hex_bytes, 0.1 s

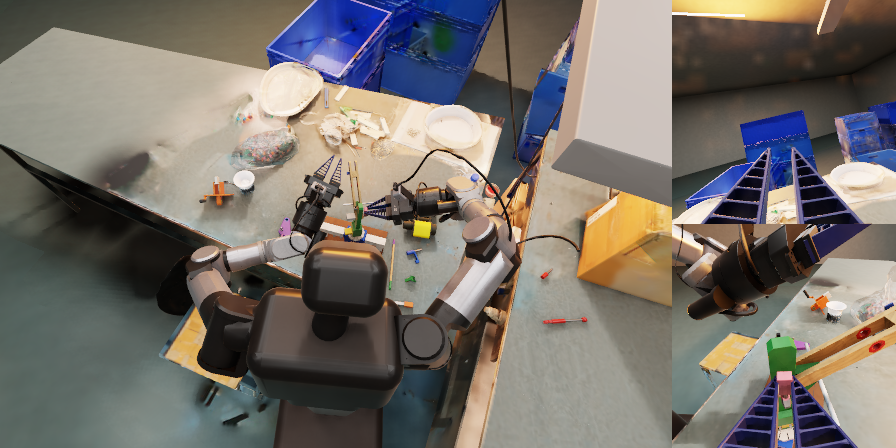R 112 994 606, -96 27 2, 2 -1 100, 14. L 12 864 706, 42 -46 78, 91 19 -37, 22. Camera 1221, 1 87 49, 100 -1 0

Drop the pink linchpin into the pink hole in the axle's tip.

7EC802805800800800FFF800800800800800800C9C
